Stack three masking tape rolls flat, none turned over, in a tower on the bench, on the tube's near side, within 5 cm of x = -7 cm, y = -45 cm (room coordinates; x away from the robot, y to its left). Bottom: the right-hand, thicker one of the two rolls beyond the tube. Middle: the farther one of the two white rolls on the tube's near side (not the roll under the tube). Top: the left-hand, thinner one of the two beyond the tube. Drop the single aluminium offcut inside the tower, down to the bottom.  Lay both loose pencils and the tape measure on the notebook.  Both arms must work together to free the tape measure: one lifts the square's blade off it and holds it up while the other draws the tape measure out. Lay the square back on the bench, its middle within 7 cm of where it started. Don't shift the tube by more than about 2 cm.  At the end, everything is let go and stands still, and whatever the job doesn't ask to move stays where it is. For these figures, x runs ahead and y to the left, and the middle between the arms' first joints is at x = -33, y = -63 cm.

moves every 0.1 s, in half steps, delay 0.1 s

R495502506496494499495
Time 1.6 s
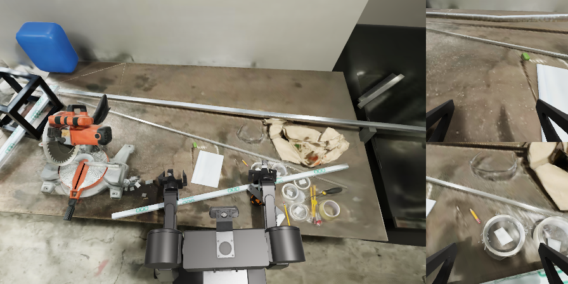C559 R561819400497561579600502502100e576817290 L444819397495537593600501505099e439816276

R488502513492488497495
R480498535487480493486
R472500549484472491489
R470502552484472491484
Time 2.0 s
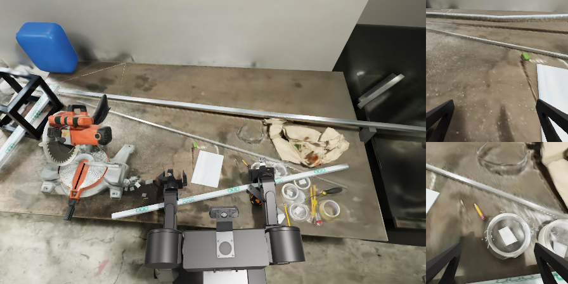C559 R557820404489569572599500515082e579815297 L444819397495537593600501505099e439816276

R476510547480474490490
R475514541479472492485
R477512542481472492490
R483514537481474489484
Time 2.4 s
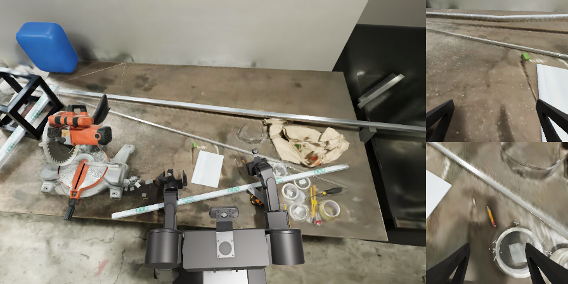C559 R551822412480579558594498535061e584811313 L444819397495537593600501505099e439816276

R482518532480472490490
R486518529479472492485
R492518529480474490490
R491528530484480491489e524458559
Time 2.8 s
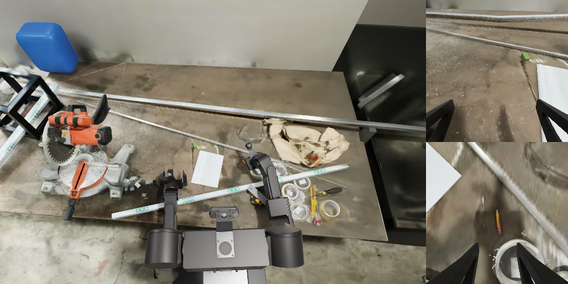C559 R547825417475588541584498555039e587804325 L444819397495537593600501505099e439816276

R487540528486486495495e519462553
R494558518489492495500
R495568514
R496548505
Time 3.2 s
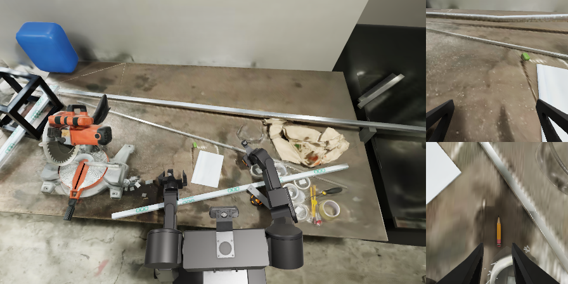C559 R545834422474590535580500560034e589800333 L444819397495537593600501505099e439816276

R497520500
R495500504
R493498503
R493498503
R495498504
R495498504
R495498504
R495498504
R495498504
R496498502
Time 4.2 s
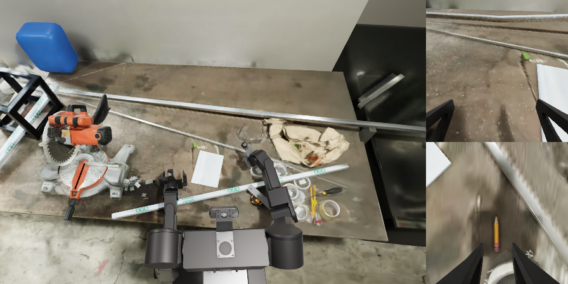C559 R546836422475591533580500560034e589799333 L444819397495537593600501505099e439816276

R494500501
R496500499
R496500499
R496500499
R496500499
R494500501
R496500499
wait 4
R494506501
R493510503
R494516501
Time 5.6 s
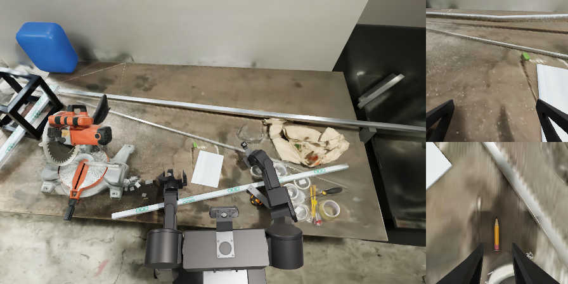C559 R545837422475591534580500560034e588799333 L444819397495537593600501505099e439816276

R496516502500498500500
R496516505
R496516505
R498510503
